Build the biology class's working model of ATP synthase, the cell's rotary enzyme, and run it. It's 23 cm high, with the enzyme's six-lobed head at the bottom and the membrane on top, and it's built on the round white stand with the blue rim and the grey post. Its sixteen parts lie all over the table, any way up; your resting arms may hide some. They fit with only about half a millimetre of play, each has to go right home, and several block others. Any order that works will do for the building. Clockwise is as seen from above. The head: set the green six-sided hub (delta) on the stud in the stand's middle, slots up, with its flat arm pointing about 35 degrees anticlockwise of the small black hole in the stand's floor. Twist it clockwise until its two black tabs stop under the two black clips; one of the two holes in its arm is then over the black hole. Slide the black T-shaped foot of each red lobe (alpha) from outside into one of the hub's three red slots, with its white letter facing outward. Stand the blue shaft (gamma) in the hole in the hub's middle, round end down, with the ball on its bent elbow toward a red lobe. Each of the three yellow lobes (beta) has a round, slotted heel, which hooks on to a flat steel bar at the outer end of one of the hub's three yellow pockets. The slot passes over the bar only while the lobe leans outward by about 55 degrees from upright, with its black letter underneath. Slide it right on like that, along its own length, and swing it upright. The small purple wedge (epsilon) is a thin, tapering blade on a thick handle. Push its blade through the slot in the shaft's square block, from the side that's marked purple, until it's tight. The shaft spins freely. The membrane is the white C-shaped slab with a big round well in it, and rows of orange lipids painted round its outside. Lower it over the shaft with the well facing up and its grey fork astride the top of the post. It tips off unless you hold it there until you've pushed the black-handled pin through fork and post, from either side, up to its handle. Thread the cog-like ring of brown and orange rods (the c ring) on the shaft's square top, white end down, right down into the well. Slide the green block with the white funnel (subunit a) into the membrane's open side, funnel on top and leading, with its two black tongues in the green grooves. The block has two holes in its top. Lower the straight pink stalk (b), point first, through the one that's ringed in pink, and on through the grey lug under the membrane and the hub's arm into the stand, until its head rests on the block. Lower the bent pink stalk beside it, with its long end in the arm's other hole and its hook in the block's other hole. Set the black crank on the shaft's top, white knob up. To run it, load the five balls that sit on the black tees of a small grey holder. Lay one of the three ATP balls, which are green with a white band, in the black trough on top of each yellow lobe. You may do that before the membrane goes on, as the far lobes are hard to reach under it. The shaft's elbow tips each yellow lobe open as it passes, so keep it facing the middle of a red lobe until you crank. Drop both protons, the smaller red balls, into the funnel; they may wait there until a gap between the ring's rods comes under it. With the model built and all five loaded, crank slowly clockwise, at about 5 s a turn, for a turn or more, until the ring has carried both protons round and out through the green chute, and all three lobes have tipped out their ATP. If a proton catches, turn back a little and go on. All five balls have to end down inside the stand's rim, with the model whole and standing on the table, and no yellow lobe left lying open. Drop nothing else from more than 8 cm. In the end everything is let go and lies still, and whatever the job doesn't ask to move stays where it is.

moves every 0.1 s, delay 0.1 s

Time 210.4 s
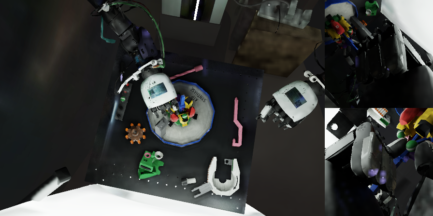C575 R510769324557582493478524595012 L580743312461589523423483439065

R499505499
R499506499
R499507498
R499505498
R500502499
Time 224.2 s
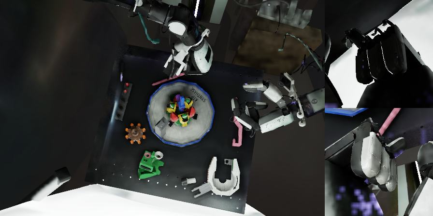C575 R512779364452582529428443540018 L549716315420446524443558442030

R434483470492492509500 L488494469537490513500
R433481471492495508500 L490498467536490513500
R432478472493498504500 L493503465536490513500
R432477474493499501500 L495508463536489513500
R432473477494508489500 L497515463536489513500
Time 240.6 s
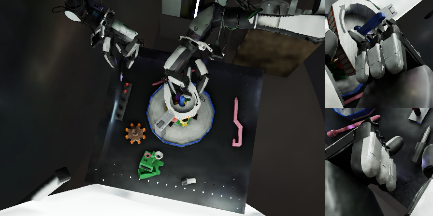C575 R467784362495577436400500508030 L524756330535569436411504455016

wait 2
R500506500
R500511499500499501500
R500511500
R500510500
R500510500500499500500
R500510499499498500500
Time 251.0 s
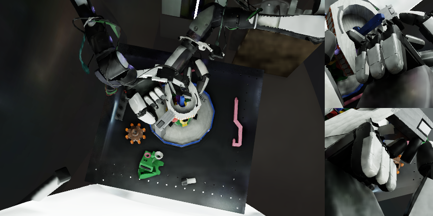C575 R495756308519540410469416456017 L524756330535568436411503455018

R499500500500500500506 L500502501501500499505
R499500500500500500505 L500501501501500499505
R499500500500501500505 L501501500
R499500500500501500505
R498500500500500500505
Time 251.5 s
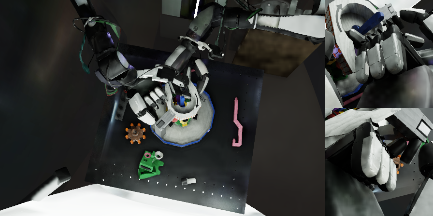C575 R495756308519540410469416456020 L523756330535568436410504456021

hold
hold
R495501503
R491501506
R484501510 L500496500
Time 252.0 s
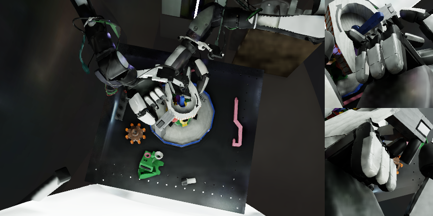C575 R494756308520540410469416456020 L523756330535568436410504456021

R478501513 L499492500
R474497518502506498512 L499484500499500501500
R472493521504510495512 L500478500
R463491513506521491510 L496470500495504502500
R451491502507531488507 L493466500492507503500
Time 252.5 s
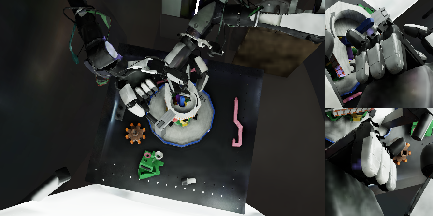C575 R485755316511544411458421456026 L522748330534567434410503457021

R450494494508535486506 L489464500487511500500
R452497491509536484505 L487463500483513497500
R458501491511536483505 L486466501482513494500
R462504491511536482500 L487469501482512491500
R468508491512534482500 L487472501482511490500
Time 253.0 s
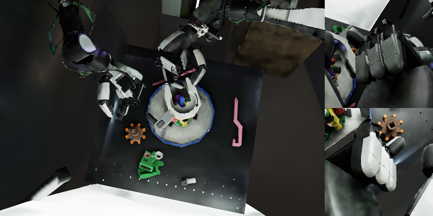C575 R467754312476559423422441479028 L516733330522546414403500475021

R472511492513534482500 L488473500482511490500
R477512492513533482500 L488475501481510489500
R484511492513532481500 L488476501481509489500
R491512493513531480500 L488478502481508489500
R494513493513530479500 L488478503481508489500
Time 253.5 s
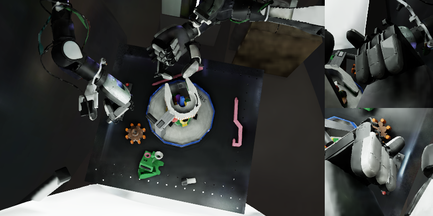C575 R456759310465585460406472521028 L509719332510510401401514492021

R500514494514529478500 L489480503481507489500
R504514494515529478500 L489481503481507489500
R513515491516528477500 L490482504481506489500
R520515490516526477500 L490483504480506490500
R527515488516525476500 L490485505480506490500
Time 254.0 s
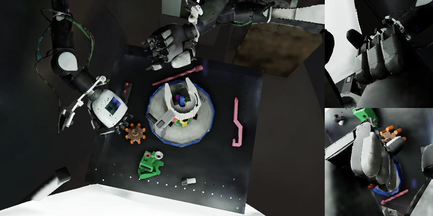C575 R459766307497600501425497566028 L502708335493471404406533497021

R532515488516525475500 L490486506480506489500
R531517487516524476500 L492487506480505489500
R529518487517524477500 L493488506480505490500
R524515490513517483500 L493490506480505490500
R521512492509510489500 L494491506480505490500
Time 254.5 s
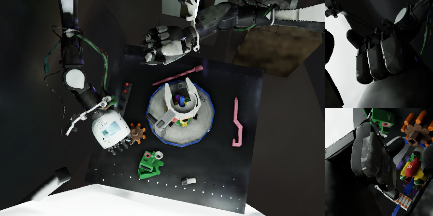C575 R471772303538591518456500590028 L497702340477444421412547492021

R514507497505504494500 L495492506480504491500
R507504498 L496493505479504491500
R502501499 L497495506479504491500
L498496506479504491500
R497500500 L500498505479504491500
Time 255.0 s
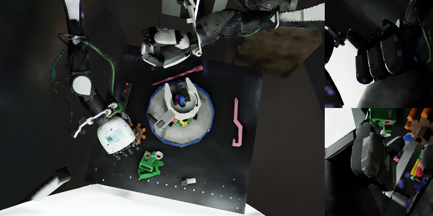C575 R477774301546586522461498592028 L493699345459424449420556480021

R498500500 L501499504479504491500
L502501502478503491500
L504502501479502491500
L506503501479502491500
L507503500479503492500
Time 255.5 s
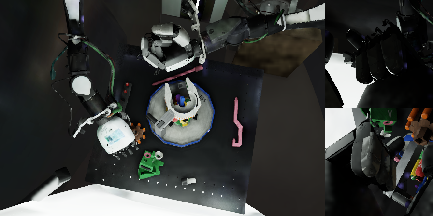C575 R476774301546586522461498592028 L493699350444419485427558463021

L509505498478503492500
L510507497478502491500
L513507491478499491500
L515506486479497493500
L517509497479504492500
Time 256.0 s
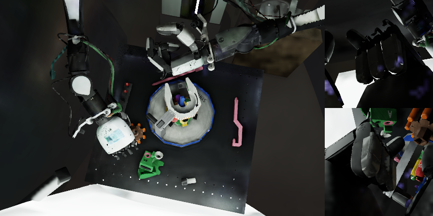C575 R476774301546586521461498592028 L496702350432429519433549444021

L518513512479512491500
L520512501479506491500
L521510481477497493500
L524510474476495493500
L526510477477497493500
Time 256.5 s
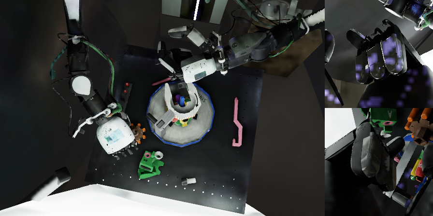C575 R476774301546586521461498592028 L504708350426454548435534432021

L529511482478499492500
L531511482479500493500
L534512480479499492500
L536511479480498492500
L539513478478498491500
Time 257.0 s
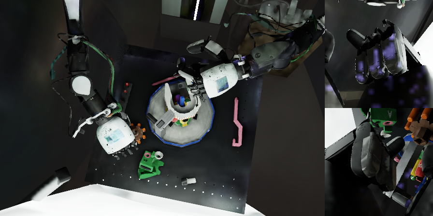C575 R476774301546586521461498592028 L517715342422487561438514423021

L541512477478498491500
L544512476479498491500
L546512477479498491500
L550513477479497490500
L552514477480496490500
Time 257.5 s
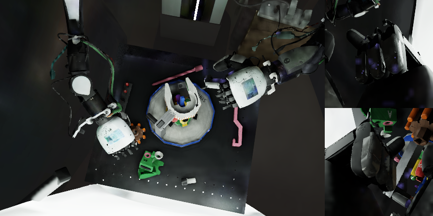C575 R476774301546586521461498592028 L535722332423525559438492422021

L556515478480496489500
L558516479480496488500
L538509487489497493500
L517502495498498499500
L504500499
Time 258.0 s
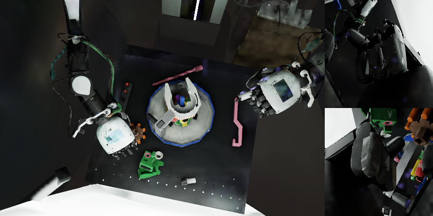C575 R476774301546586521461498592028 L557728323427552544439479423021

hold
hold
hold
L521508494492500494500
L543516488484499488500
L554521484483499484500
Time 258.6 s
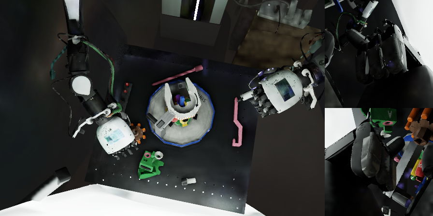C575 R476774301546586521461498592028 L562731322433563540435476428021

L556522483484498484500
L541521484486502483500
L528522485489504482500
L512517486491506485500
L497512489495506489500
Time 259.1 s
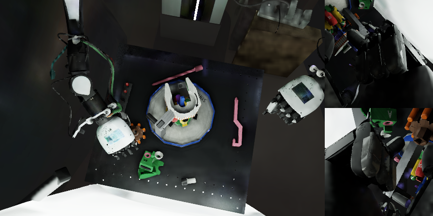C575 R476774301546586521461498592028 L581740314454586523427478435021

L494507495498504494500
L495502498500502498500
hold
hold
hold
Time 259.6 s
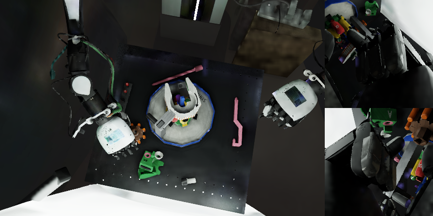C575 R476774301546586521461498592028 L580743313462589523423483439021

hold
R502505501
R504510502
R504510502
R505508502
R506507502
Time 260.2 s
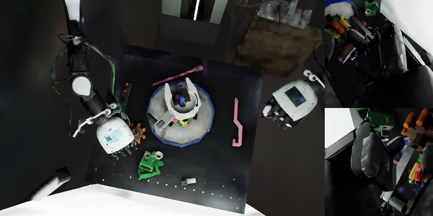C575 R476777302546586521462498592028 L580742312461589523423482439021

R506508502499499500500
R505506502
R505506502
R505506502
R504505502
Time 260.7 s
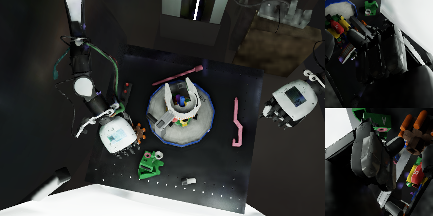C575 R477780302546587520461499592028 L580742312461589523423482439021

R504504501
R504502500500500499491
R503501500500500499491
R502501500500500500494
hold
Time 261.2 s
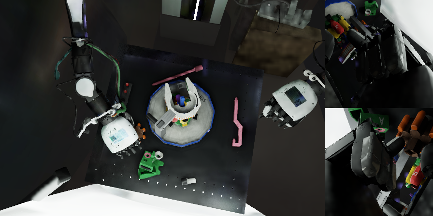C575 R478781303546586520461499592024 L580742312461589523423482439021

hold
hold
hold
R501500501500499500478
R500500501500499500478
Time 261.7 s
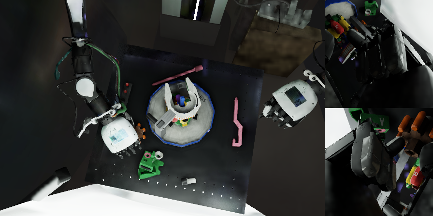C575 R478781302546586520461499592019 L580742312461589523423482439021

R500500500500500500485
R500500500500500500485
R500500500500500500485
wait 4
R500490500
R500480500
R500473500
R497469498
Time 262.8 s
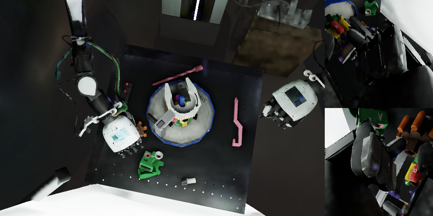C575 R480778304546586522460497592018 L580742312461589523423482439021

R495479497
R495490498
R497497499
hold
hold
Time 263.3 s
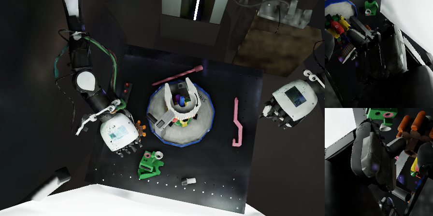C575 R479771303546586521460499592018 L580742312461589523423482439021

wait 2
R497487497497500499490 L488500498504500503540
R496475495495499498490 L476499496509499506540
R500454490492498495490 L457499493516499509540
R504442487490497494490 L443498491520499511540
R515440486491494493490 L434499489522500513540
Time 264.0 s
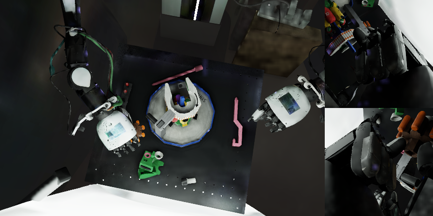C575 R479761300548586516459506591018 L570741311451580535427484434057

R524445487492492494490 L431500490522501513531
R535454493495488496490 L444502492518501510520
R545459498498485498490 L456503494514501506513
R552458507501481501490 L476503497507501503508
R555455513501478503490 L491503497502500500506
